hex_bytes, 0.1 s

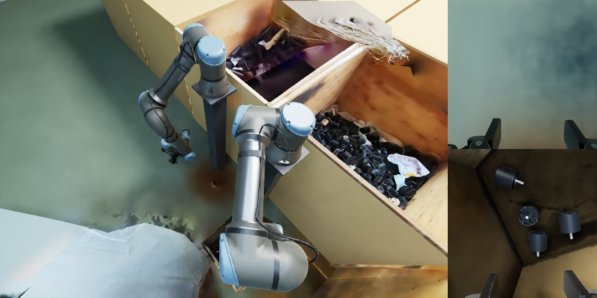R 31 1258 90, -10 98 16, 30 18 -94, 65. L -370 1518 763, 8 99 8, 57 -11 81, 64. Camera 1674, 0 87 49, 100 0 0

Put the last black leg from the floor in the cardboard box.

8357D76D180080080044180080080080080080044B
